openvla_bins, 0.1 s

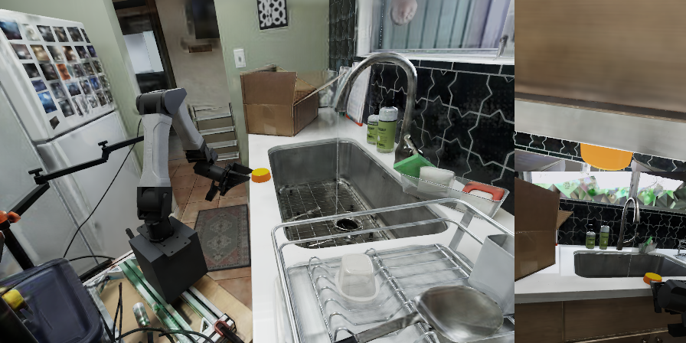R -32 9 944, 94 35 0, 12 -34 93, 74. Camera 687, -13 -89 -43

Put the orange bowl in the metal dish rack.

126 129 128 128 126 131 255
